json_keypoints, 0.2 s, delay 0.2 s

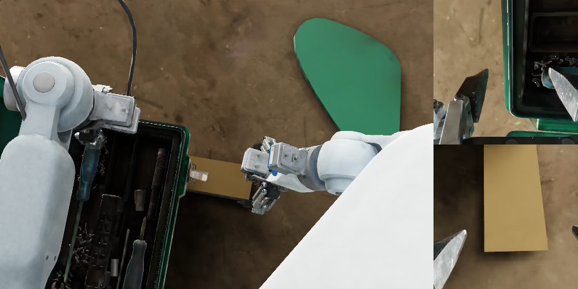R 232 -158 60, 44 28 -85, 54 -84 0, 101. L 468 -43 200, 10 -15 -98, -54 82 -18, 62. Camera 122 39 1188, 17 -18 -97, -73 -68 0
{"right": {"points": [178.5, -191.5, 162.1, 199.3, -106.8, 59.8, 264.3, -209.3, 60.1]}, "left": {"points": [456.4, -25.0, 318.1, 446.0, -9.6, 192.7, 490.3, -76.5, 207.4]}}

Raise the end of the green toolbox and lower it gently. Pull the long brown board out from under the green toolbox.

{"right": {"points": [191.0, -184.4, 138.7, 211.5, -99.4, 36.5, 276.6, -201.9, 36.4]}, "left": {"points": [462.2, -29.9, 292.0, 448.8, -10.7, 167.6, 493.3, -76.7, 178.7]}}
